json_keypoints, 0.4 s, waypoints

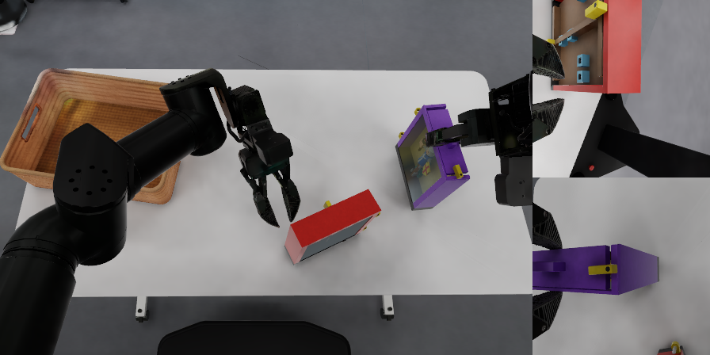R 515 -366 204, 32 3 -95, -10 99 -1, 47. L 370 -50 120, -64 -31 -70, -44 90 0, 24. Camera 146 -6 872, 39 -1 -92, 2 -100 2
{"right": {"points": [476.2, -369.2, 317.1, 518.5, -399.1, 203.7, 511.5, -332.2, 203.4]}, "left": {"points": [447.2, -12.5, 203.8, 360.4, -30.4, 119.9, 380.1, -70.1, 119.7]}}

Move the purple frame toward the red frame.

{"right": {"points": [428.6, -386.6, 324.6, 467.4, -372.4, 211.4, 455.3, -354.4, 211.5]}, "left": {"points": [447.1, -12.6, 203.7, 360.2, -30.5, 119.8, 380.0, -70.4, 119.7]}}
